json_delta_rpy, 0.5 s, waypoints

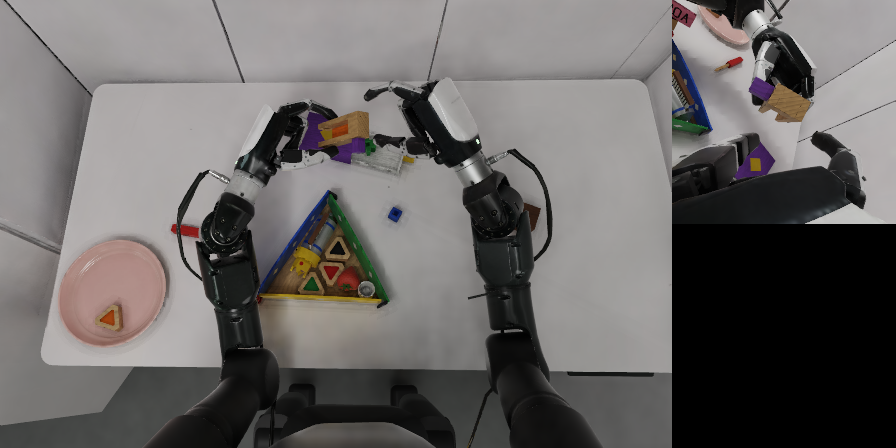R 520 -53 232, 17 90 -41, 68 19 71, 52, tips -13 116 173, -11 191 169, -14 119 104, -35 126 109, -55 129 107. L 516 15 201, 8 -96 -26, 95 0 30, 36, tips 3 121 175, 1 180 172, 10 120 106, 31 124 110, 49 127 105. Camera 150 -7 849, 32 2 -95, -2 -100 -3

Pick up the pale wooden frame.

{"right": {"position": {"x": 1.1, "y": 1.7, "z": 15.6}, "rotation": {"roll": -23.2, "pitch": -17.0, "yaw": -2.4}, "grip": 0.52, "thumb": {"thumb_x": 0.0, "thumb_y": 0.2, "thumb_z": 0.0}, "index": {"index_x": 0.0, "index_y": -0.1, "index_z": 0.0}}, "left": {"position": {"x": 0.0, "y": -0.2, "z": 0.1}, "grip": 0.00, "thumb": {"thumb_x": 0.0, "thumb_y": -0.1, "thumb_z": 0.0}, "index": {"index_x": 0.0, "index_y": -0.2, "index_z": 0.0}}}
